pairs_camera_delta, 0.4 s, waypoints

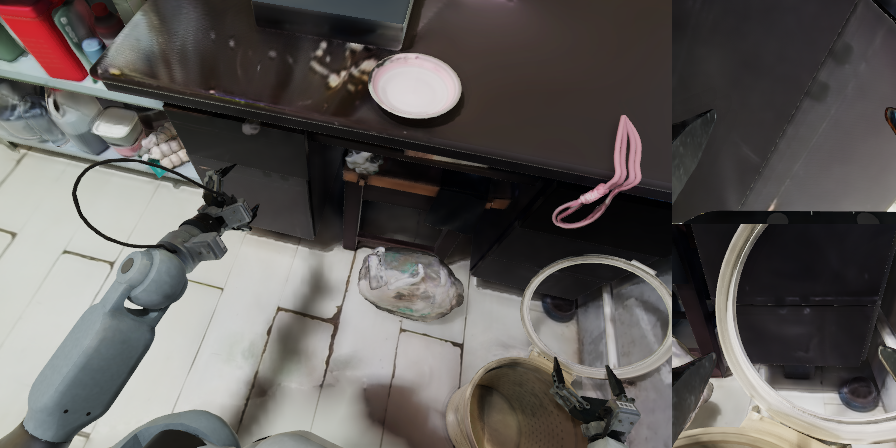R 509 285 771, 16 -70 69, 99 14 -9, 101. L -194 -86 812, 34 -60 73, 37 79 48, 101. Camera 1195, 0 -48 -88

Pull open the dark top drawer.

L: position x=-101 y=-53 z=-38 rotation rx=+8.5 ry=-19.1 rz=+14.3
